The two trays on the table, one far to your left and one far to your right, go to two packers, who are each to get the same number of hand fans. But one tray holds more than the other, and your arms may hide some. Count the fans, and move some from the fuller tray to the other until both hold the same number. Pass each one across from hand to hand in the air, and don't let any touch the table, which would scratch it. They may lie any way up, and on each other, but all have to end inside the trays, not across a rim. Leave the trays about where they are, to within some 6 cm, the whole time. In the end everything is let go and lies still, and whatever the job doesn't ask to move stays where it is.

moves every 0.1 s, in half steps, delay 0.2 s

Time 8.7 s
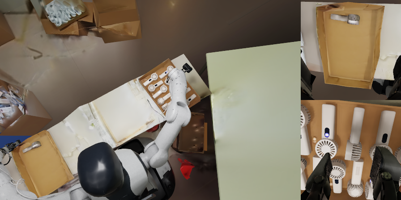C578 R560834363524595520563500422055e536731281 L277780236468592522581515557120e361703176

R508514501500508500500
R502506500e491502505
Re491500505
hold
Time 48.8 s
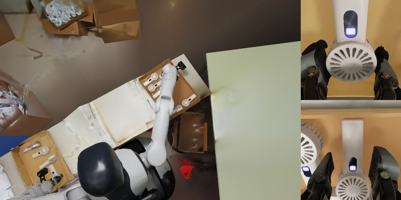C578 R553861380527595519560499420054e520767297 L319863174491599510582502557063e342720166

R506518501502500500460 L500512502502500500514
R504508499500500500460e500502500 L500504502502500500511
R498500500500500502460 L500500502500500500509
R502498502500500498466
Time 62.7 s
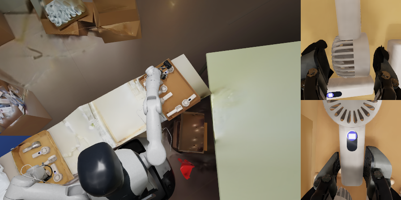C578 R530864387539587530562499422035e502770298 L293865178475595481442501582064e339729188

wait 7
R500486500 L502488500
R500470500 L506476503
R500430502 L509446506
R499398504 L511422506
R484372497502496502490 L510396512502502500500
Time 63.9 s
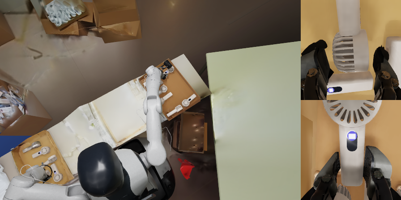C578 R531859386540587529562498421035e502763297 L294861178476595481442501582064e342724187

R474364485501492504490 L514384515502504500500
R451392465502486511490 L530396538507514497500
R438424451502480514490 L549416559511524494500
R421460429499476516490 L569444581518534489500
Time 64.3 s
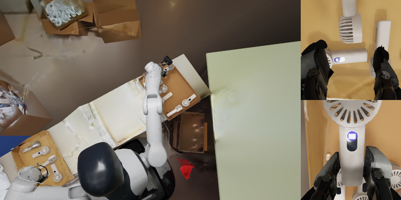C578 R526837384535588532566501425035e503743293 L298841183476596484446501584064e353711185

R414474422501472518490 L579464593520538487500
R398486407499468520490 L586476602521540485500
R391486402498466522490e504426440 L588476603521542485500
R385486401500464524490 L588476603523542486505
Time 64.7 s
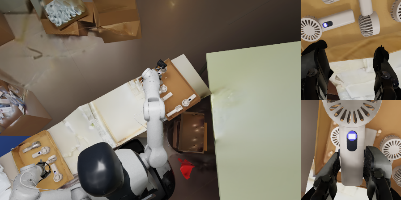C578 R508832369516592537579510440035e504724283 L313833201484599502469493595064e363702181

R390488400500464522490 L588478601523542486505
R390490398498464522490 L588478601521542485505
R388490397498464522490 L588478601521544483500
R390488400500464522490 L588478603521544483500
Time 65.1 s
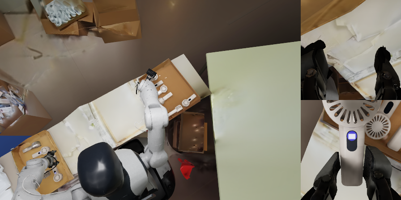C578 R485831349491592537589524461035e506714273 L331828222498598520497480598069e366700178

R390488400500464522490 L586478602521542485500
R390490400500464522490 L586478602521542485500
R390492400500464522490 L588480603521542485500
R390492398498464522490 L586480602523542486500
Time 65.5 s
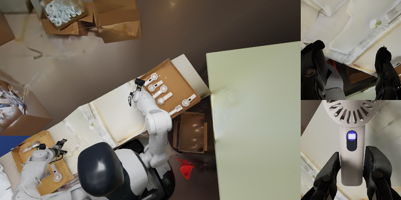C578 R462829329467589532591539485035e509709268 L349824242517593531523465591070e364702180

R390492398498464524490 L588480601521542483500
R390492398500462524490 L586480598521542483506
R392496396498464522490 L586480600521542483506
R393496394498464522490 L586480598521542485505
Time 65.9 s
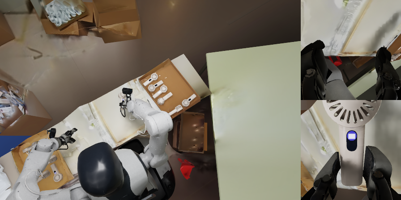C578 R438827309445581520584554508035e508709268 L366820263537585537543449574071e359707187

R391496394498462522490 L586482598521542485500
R405500404499466518490 L575484584517536487500
R415500416499472516490 L561488571514530490500
R441500445500480512490 L542492550511520494500
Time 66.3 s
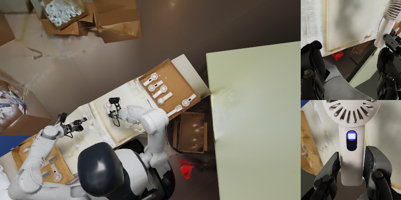C578 R417826289430572504570566527035e503712271 L383815282556575535555435553076e357714199

R462500463499486508490 L529496533507514495500
R484500487 L514500515502506498500
R495500495 L505500505
hold
